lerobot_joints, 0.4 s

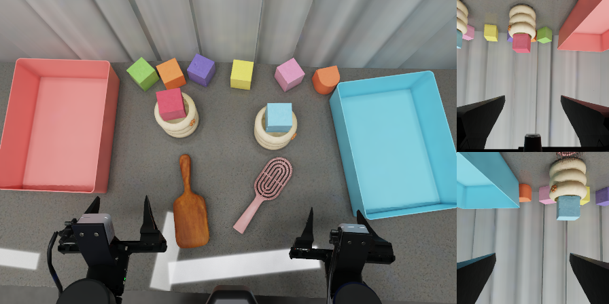R joints 26 61 19 17 28 8, 317 -184 242, 91 -5 -42, 4 100 -3, 84. L joints -18 55 26 8 -17 -9, 331 198 298, 93 2 -37, -3 100 -3, 84. Camera 308 6 855, 20 2 -98, 2 -100 -2
{"right_j1.pos": 25.8, "right_j2.pos": 60.8, "right_j3.pos": 18.7, "right_j4.pos": 16.7, "right_j5.pos": 28.2, "right_j6.pos": 7.9, "right_grip.pos": 100, "left_j1.pos": -18.3, "left_j2.pos": 55.4, "left_j3.pos": 25.8, "left_j4.pos": 7.9, "left_j5.pos": -17.5, "left_j6.pos": -8.9, "left_grip.pos": 100}

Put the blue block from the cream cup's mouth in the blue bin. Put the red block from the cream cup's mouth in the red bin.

{"right_j1.pos": 23.4, "right_j2.pos": 80.2, "right_j3.pos": 33.0, "right_j4.pos": 14.9, "right_j5.pos": 23.7, "right_j6.pos": 10.5, "right_grip.pos": 100, "left_j1.pos": -18.1, "left_j2.pos": 76.1, "left_j3.pos": 36.6, "left_j4.pos": 10.3, "left_j5.pos": -19.0, "left_j6.pos": -12.4, "left_grip.pos": 100}
